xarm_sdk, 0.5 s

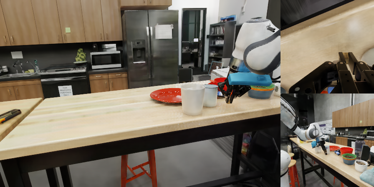R 417 -115 36, 29 -18 -94, 69 72 8, 13. Camera 22 625 307, 80 -53 -28, -57 -82 -6
arm.set_servo_cartesian([416.9, -115.0, 36.1, 175.2, 19.5, 134.5])
arm.set_gripper_position(127)

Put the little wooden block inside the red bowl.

arm.set_servo_cartesian([410.2, -110.0, 52.1, 174.8, 18.8, 134.5])
arm.set_gripper_position(1)
